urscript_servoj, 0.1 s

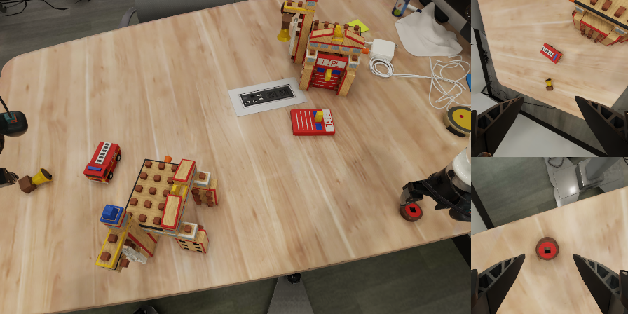R joints 42 -27 -95 -73 -54 -46 -9, 328 -560 66, 1 1 -100, 32 95 1, 80. L joints -55 -60 70 -90 -58 30 -41, 535 290 302, 38 16 -91, -91 -13 -40, 89. Camera 171 -46 744, 50 -12 -86, -24 -97 0
servoj([0.7246, -0.4698, -1.6558, -1.2790, -0.9456, -0.8073, -0.1517]) # right
rq_move(28) # right
servoj([-0.9674, -1.0547, 1.2203, -1.5733, -1.0188, 0.5225, -0.7112]) # left
rq_move(2) # left

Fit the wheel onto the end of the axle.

servoj([0.7226, -0.4943, -1.6859, -1.2807, -0.9304, -0.7948, -0.1630]) # right
servoj([-0.8733, -1.0730, 1.3039, -1.5353, -0.7925, 0.3315, -0.6342]) # left
rq_move(0) # left
